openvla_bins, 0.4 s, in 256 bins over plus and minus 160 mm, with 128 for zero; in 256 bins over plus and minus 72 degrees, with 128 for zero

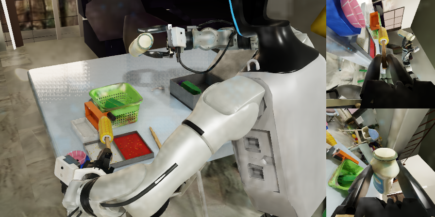R -53 -173 996, -100 7 -3, -7 -100 -6, 51. L -124 104 833, 14 -43 89, 23 -86 -45, 9. Camera 571, 0 -87 -48

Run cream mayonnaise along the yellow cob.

128 128 129 99 130 126 37 126 144 131 127 127 121 0
